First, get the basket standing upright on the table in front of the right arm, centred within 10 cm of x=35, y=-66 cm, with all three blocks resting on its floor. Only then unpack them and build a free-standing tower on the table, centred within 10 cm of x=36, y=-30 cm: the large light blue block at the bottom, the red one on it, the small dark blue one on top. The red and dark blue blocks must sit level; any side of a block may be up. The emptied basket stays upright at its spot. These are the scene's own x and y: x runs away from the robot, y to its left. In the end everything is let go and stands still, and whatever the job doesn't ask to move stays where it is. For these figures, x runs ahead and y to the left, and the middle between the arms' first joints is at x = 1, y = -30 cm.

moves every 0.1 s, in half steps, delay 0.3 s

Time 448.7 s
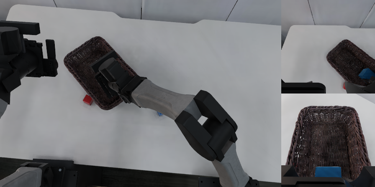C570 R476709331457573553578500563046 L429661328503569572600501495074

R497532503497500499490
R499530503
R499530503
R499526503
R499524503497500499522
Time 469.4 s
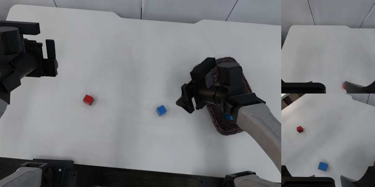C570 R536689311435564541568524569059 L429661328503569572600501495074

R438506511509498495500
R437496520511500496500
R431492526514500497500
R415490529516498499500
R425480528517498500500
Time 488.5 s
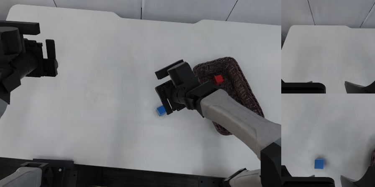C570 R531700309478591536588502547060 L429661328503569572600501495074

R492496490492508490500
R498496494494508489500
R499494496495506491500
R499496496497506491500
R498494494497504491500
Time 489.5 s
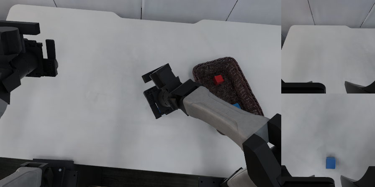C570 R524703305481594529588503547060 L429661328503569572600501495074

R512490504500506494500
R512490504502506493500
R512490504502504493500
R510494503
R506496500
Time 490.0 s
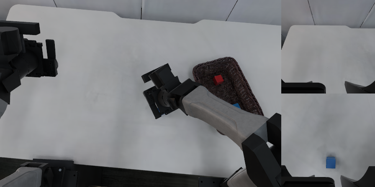C570 R524702305483594529589502546060 L429661328503569572600501495074

hold
hold
R499496503
R497496503
R497496503
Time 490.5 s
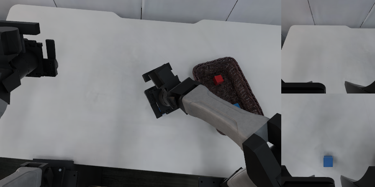C570 R526702305486595529589499545060 L429661328503569572600501495074

R496498501
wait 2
R496506506501500504500
R493514509504500505500
R492528513504500505500
R488542515504500505500
R492564513
R496578508
R503580501
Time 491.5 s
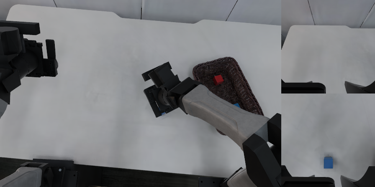C570 R524702307484594531589500545060 L429661328503569572600501495074

R504574501
R503560503498500501500
R501554504
R503546501
R504542499
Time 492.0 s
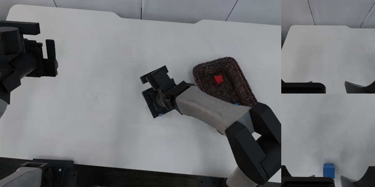C570 R523713308485594531589499545060 L429661328503569572600501495074

R505538496
R508538493
R511536490496500499500
R513532487
R513528487
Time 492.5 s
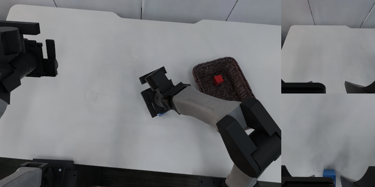C570 R522717310485594532589500545060 L429661328503569572600501495074

R511526488
R511526488
R513526487
R511522488495498498460
R506514492497498499460
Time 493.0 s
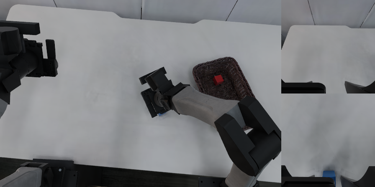C570 R523718310485594531590500545060 L429661328503569572600501495074

R497504499500498500460
R496500501501498502474
R498500501501498502475
R498500501500498500475
R498500501500498500475
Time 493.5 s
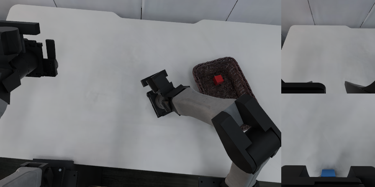C570 R524721308486595529590500544025 L429661328503569572600501495074

R499486498
R501472497
R508434493500500500490
R516396490500502500490
R532358493500506500490
R544340500503508501490
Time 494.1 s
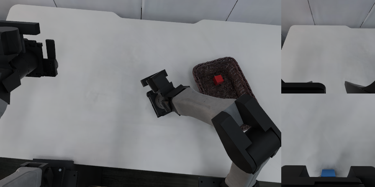C570 R524720308486595529590500544025 L429661328503569572600501495074

R570350507501508502490
R594370503497508499490
R603408498492506496490
R600432495492502494490
R587446495493498498490
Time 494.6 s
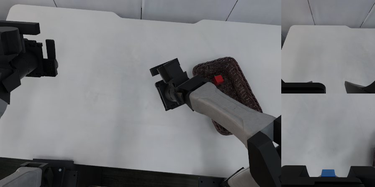C570 R534697311486593534592500538025 L429661328503569572600501495074

R583452501
R582454510501496502490
R579458515503496501490
R578464518504496501490
R578468518504496501490
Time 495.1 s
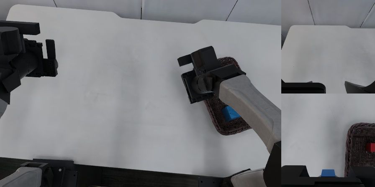C570 R554693313490595530595500532025 L429661328503569572600501495074

R577472520504496501490
R575484521504496501490
R570494525503496501490
R562502525503496501490
R545502527503496503490
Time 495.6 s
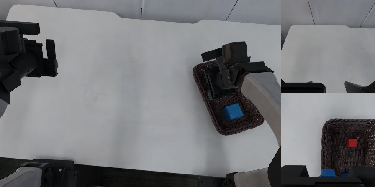C570 R571693316491595530596500529025 L429661328503569572600501495074

R531502528507496502490
R522502528509496501490
R518504528509496501490
R516508522507498502490
R514508516
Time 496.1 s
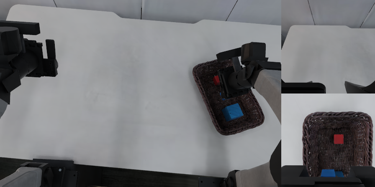C570 R581697317491595529596501528025 L429661328503569572600501495074

R512508511
R511510507
R510512503
R509514501
R506510498
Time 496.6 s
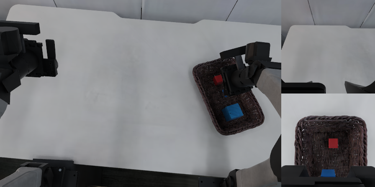C570 R585700321491594532596500528025 L429661328503569572600501495074

R504504499
hold
hold
hold
hold
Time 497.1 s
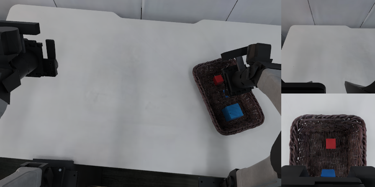C570 R586702321490594532596500528025 L429661328503569572600501495074

hold
hold
hold
hold
hold
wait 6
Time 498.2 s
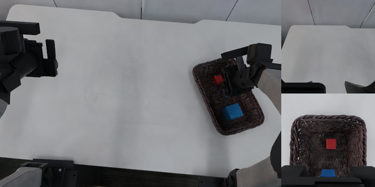C570 R586702321490594532596501529025 L429661328503569572600501495074

hold
hold
R499498504
R501506510504502499490
R503514516506502498490
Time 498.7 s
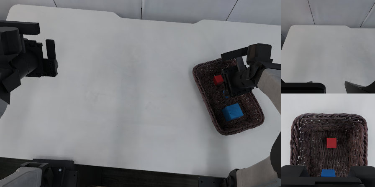C570 R586702320490594531596501529025 L429661328503569572600501495074

R504534518508502497490
R505552520508502497490
R505560513508504497490
R501562504
R500548500504504499490
R502536506
R503526508506504498490
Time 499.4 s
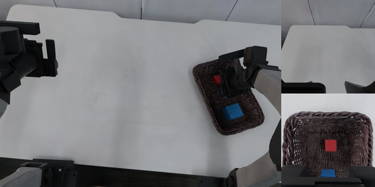C570 R586710321489595531596501529025 L429661328503569572600501495074

R501524504
R500522500
R499520496502502499490
R499518496
R499514496
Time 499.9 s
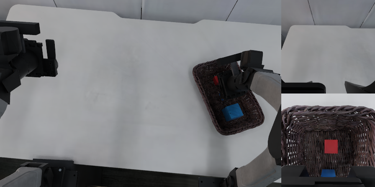C570 R586714322490594531596501529025 L429661328503569572600501495074

R501512496
R499512496
R499512496502504499523
R499510496500504500523
R500506500500502500522
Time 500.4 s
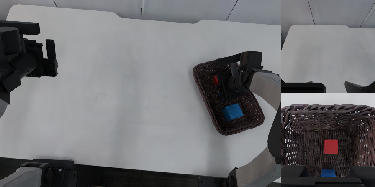C570 R586715322490594531596501529025 L429661328503569572600501495074

hold
hold
hold
hold
hold
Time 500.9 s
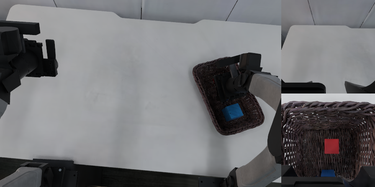C570 R586716322490594532596501529048 L429661328503569572600501495074

R501488496
R502478495
R502444493
R502410489
R509376482
R514350485508500497500
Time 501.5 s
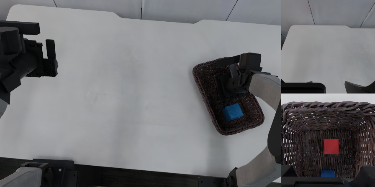C570 R586716321489595531596502528048 L429661328503569572600501495074

R521374463508500497500
R521414440
R518450428496496499500
R512480426492494501526
R504494433492492501526
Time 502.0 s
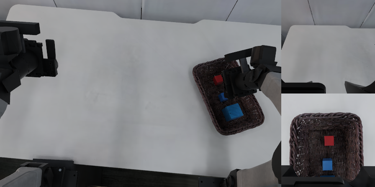C570 R589697318491593535597499525048 L429661328503569572600501495074

R502494444494492502515
R503490459498492501500
R502486468503492501500
R501486472503492501500
R499486473503492501500
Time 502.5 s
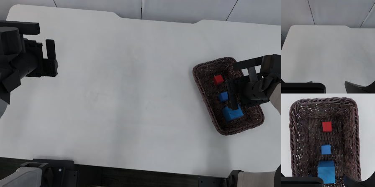C570 R592697307492595531597500524074 L429661328503569572600501495074

R500488477503492501500
R500488477503492501500
R500486481503492501500
R498484488504492501500
R495482491504492501500
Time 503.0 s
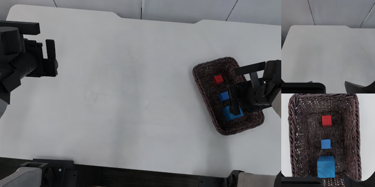C570 R593698303492595530597501524074 L429661328503569572600501495074

R495482491504492501500
R495484493504492501500
R494484494504492501500
R495486493503494501500
R495492493
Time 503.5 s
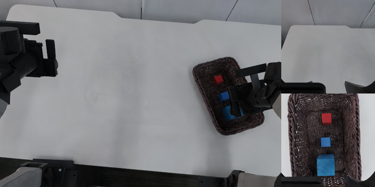C570 R593698303492595531597500525074 L429661328503569572600501495074

R497498492
R498500494
hold
hold
hold
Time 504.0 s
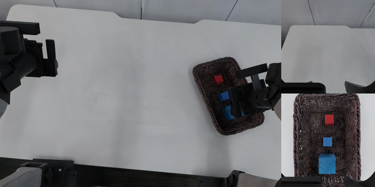C570 R592696302491594532596500527074 L429661328503569572600501495074

hold
R503506508502500499500
R505512513506500498500
R506528517506502498500
R505540521508502497500
R507552525508502497500
R506562530506502498500
R503562528
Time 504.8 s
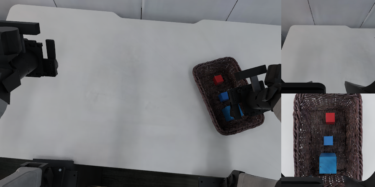C570 R592698301491594532596500527074 L429661328503569572600501495074

R501558527
R501546527506502498500
R501540527
R500534525
R499532522504502499500
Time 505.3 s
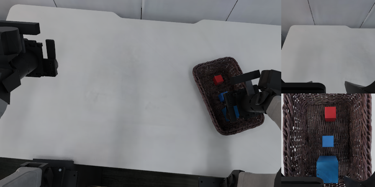C570 R592708302490594531596501527074 L429661328503569572600501495074

R498530518
R497528516500502500500
R496522512
R495518510
R495514510
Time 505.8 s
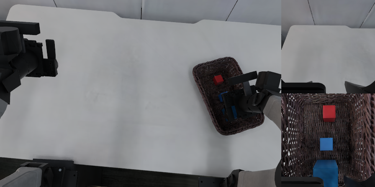C570 R593712303490594532596500528074 L429661328503569572600501495074

R497514510
R497514510
R497514510
R497514510500504500460
R496512508500504500460
R498508505500502500460
R501504504502502499460
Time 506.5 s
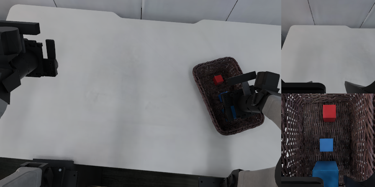C570 R592713304490594532596501528060 L429661328503569572600501495074

R503504503501500497460
R503504503501500497460
R501488504
R503470503
R497426503
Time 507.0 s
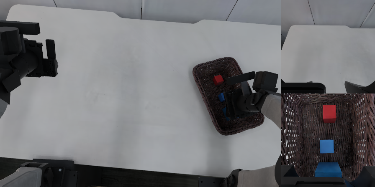C570 R592714304490594532596501526046 L429661328503569572600501495074

R493382505
R476342510
R465322516
R442358505
R430400488490504501490
R428434476485506501490
